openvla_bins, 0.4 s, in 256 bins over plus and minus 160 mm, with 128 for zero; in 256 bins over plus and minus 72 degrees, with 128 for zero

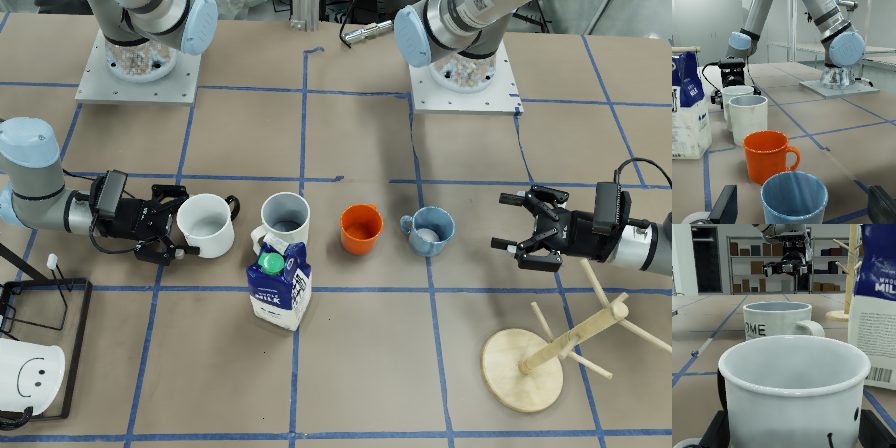R -233 8 845, 98 13 14, -5 87 -49, 87. L 261 -7 779, -93 -19 30, 32 -81 49, 87. Camera 791, 6 -50 -86

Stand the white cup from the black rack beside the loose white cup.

94 110 101 128 128 128 255 128 128 128 128 128 128 255
